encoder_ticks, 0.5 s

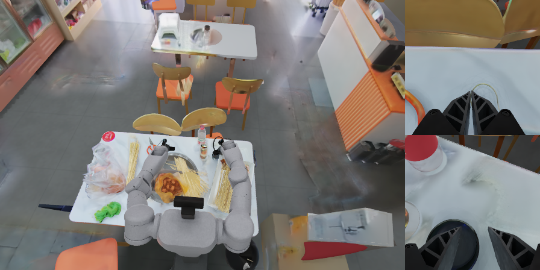R joints -21 -79 -23 -20 91 33 17, 638 -149 39, 40 20 -89, 42 -91 -1, 33. L joints 45 -69 -40 -40 -59 25 13, 657 245 30, 69 2 -72, 3 -100 1, 1. Camera -169 -43 1407, 57 2 -82, 7 -100 3
1813,1146,1792,1817,3089,2429,2243,33,2555,1265,1597,1592,1372,2337,2196,1

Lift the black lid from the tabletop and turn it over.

1804,1128,1788,1846,3086,2427,2251,0,2532,1241,1616,1707,1391,2290,2129,18
